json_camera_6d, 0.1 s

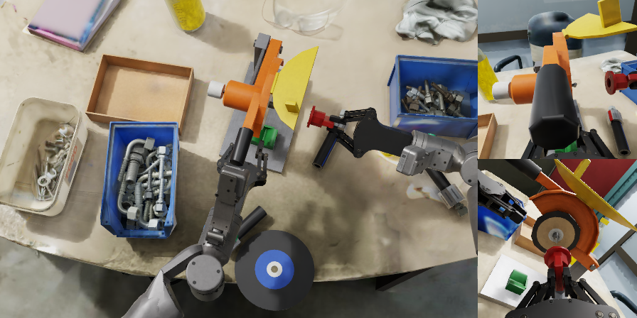R 169 -64 1001, -95 -29 11, 24 -91 -34, 10. L 23 -27 1000, 31 -85 42, 95 29 -11, 25. Camera 1100, 0 -34 -94
{"right": {"position": [0.169, -0.064, 1.001], "rotation": [-0.196, 0.301, -0.933, 0.241, -0.908, -0.343], "gripper": 0.010}, "left": {"position": [0.023, -0.027, 1.000], "rotation": [0.032, -0.429, -0.903, 0.950, 0.293, -0.106], "gripper": 0.025}}

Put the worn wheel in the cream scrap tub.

{"right": {"position": [0.169, -0.064, 1.001], "rotation": [-0.196, 0.301, -0.933, 0.241, -0.908, -0.343], "gripper": 0.000}, "left": {"position": [0.028, -0.043, 1.004], "rotation": [0.029, -0.425, -0.905, 0.950, 0.293, -0.107], "gripper": 0.024}}
